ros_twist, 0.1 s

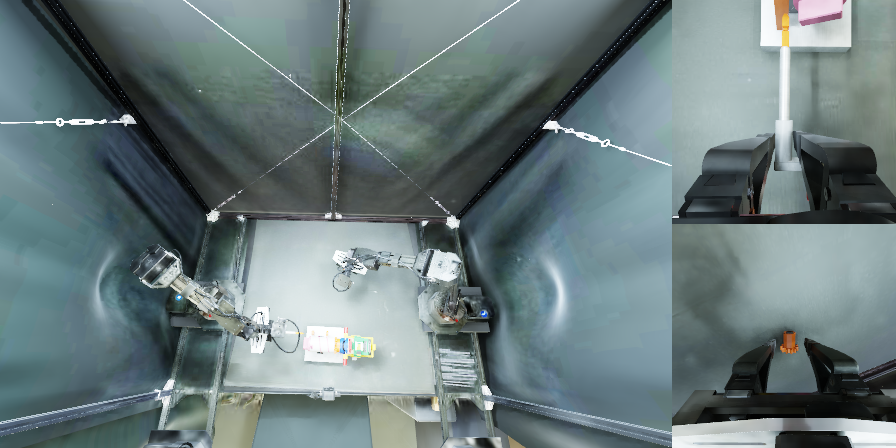R 177 -62 36, 6 17 -98, 39 91 18, 43. L -108 221 106, 0 -37 -93, -100 3 -1, 14. Camera -196 16 1252, 43 -2 -90, 1 -100 3

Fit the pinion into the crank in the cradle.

right_twist: {linear: {x: 0.003, y: 0.004, z: -0.026}, angular: {x: 0.00, y: 0.00, z: 0.00}}
right_gripper: {position: 0.044}
left_twist: {linear: {x: 0.000, y: 0.000, z: 0.000}, angular: {x: 0.00, y: 0.00, z: 0.00}}
left_gripper: {position: 0.000}
